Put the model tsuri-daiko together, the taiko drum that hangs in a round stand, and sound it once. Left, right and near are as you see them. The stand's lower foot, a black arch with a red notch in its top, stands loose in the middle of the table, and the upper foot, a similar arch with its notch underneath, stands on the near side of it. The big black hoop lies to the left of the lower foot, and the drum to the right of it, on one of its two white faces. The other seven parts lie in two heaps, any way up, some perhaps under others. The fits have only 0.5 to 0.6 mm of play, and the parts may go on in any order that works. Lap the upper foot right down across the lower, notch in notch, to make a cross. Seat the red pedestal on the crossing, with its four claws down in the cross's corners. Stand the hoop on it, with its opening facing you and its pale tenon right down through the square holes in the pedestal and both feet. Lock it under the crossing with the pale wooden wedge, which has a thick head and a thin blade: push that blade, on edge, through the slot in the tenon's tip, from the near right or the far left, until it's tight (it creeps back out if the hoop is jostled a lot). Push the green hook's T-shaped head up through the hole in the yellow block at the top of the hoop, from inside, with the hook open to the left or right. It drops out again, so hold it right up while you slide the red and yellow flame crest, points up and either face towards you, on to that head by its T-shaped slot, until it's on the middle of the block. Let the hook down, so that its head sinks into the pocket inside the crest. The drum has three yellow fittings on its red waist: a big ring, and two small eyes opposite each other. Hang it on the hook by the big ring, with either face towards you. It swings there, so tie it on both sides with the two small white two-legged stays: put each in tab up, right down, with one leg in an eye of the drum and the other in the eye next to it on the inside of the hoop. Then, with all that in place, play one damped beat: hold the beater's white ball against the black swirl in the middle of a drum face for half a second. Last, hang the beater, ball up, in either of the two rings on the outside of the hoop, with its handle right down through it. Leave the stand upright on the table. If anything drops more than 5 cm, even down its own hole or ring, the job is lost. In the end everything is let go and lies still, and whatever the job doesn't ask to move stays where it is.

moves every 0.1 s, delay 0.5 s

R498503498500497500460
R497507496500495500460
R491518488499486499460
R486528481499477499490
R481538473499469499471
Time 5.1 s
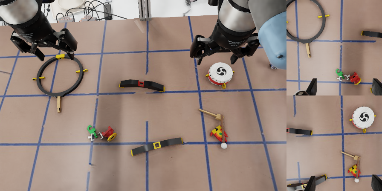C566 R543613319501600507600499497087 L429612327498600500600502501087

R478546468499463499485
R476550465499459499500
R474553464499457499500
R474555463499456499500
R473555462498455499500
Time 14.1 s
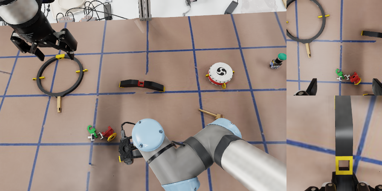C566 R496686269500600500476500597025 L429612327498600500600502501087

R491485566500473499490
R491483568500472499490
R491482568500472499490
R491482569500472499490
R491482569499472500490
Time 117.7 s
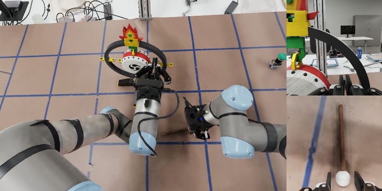C566 R538698293473596494482501598040 L502640344514508599599500485007

R500496500500500500476
R500490500500500500476
R500484501500500500477
R500482501
R500482501
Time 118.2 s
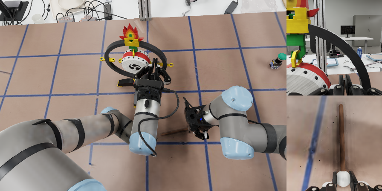C566 R538698293473596495482500598023 L502641344514508599599500486007

R500487501
R500491501
R500495501
R500497501
hold
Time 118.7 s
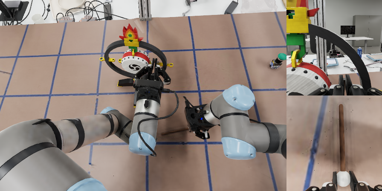C566 R538695292473596495482500598023 L501641344514508599599501485007

hold
hold
hold
hold
hold
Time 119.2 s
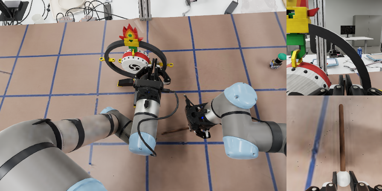C566 R538693293473596495482500598023 L501641344514508599599501485007

L501500500
L501501500
L501503501
L501506500
L500506500
L500506500
L500504500
L500503500
L500502500
hold
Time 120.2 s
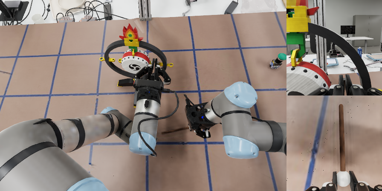C566 R538693293473596495481500598023 L502641344514508599599501486007

L500502500499501500514
L500501500499501500508
L500501500499500500508
L499501500499500500508
hold
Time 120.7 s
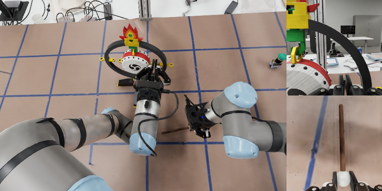C566 R538693293473596495482500598023 L502642344514508599599501486007

hold
hold
hold
hold
hold
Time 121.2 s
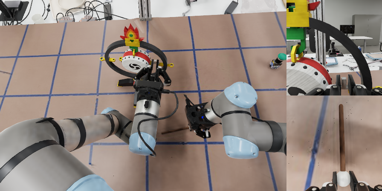C566 R538693293473596495482500598023 L502643344515508598599500485015

hold
L499499497
L499499495
L498499487
L497499479
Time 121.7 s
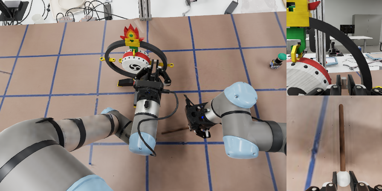C566 R538693293473596495482500598023 L502643344515509598599500485015

L492501472498500503500
L489501467497500506500
L479505464491501514504
L471510463485502521500
L463515462480503527500
L458520462476504530500
L455524462474505530500
L454526462473506530500
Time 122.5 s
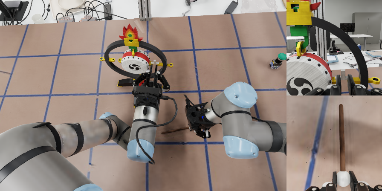C566 R538693293473596495482500598023 L500644338515511598599502485015

L454529462472507528500
L455530462471507526500
L455531462471508524500
L455532462470508522500
L456533462470509519500
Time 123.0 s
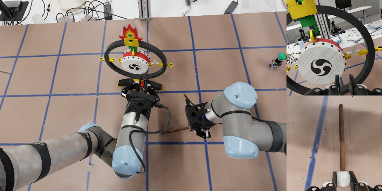C566 R538693293473596495482500598023 L489649327512534593594525479019

L456534462469509518500
L456535462468510515500
L456536462468510514500
L455536461467510511500
L455536460466510509500
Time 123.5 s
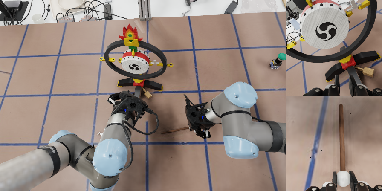C566 R538693293473596495482500598023 L476659317505562578583541462019

L454536459465510507500
L454537459465510505500
L454535459465510502500
L454535459465510499500
L460529464469508497500
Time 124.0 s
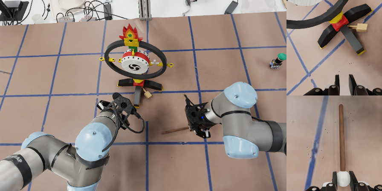C566 R538693293473596495482500598023 L462670306499585553571538440019

L466524470474507497500
L477515479482505497500
L486509488489503498500
L492504494494502499500
L496501497
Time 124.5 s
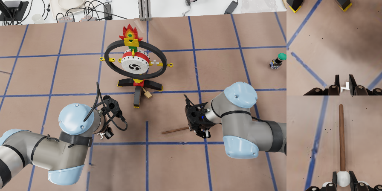C566 R538693293473596495482500598023 L448682294497598519562516423019

L498500499
hold
hold
hold
hold
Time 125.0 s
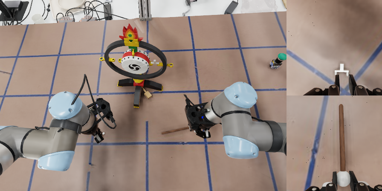C566 R538693293473596495482500598023 L441687288500600500558500419019

L502503502
L503508502
L505518504
L508528505
L508533504
L507536503
L505532502
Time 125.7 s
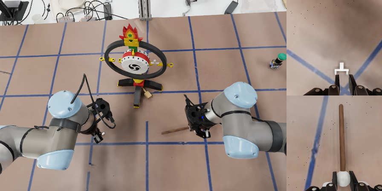C566 R538693293473596495482500598023 L441687288500600499558499418019

L503527500
L502520499
L501514499
L501509498
L500506498
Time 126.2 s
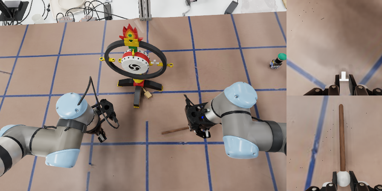C566 R538693293473596495482500598023 L443694290500600500558500418019

L500503498
L500502498
L500502498500500500481
L500501499500500500481
L500501499500500500481
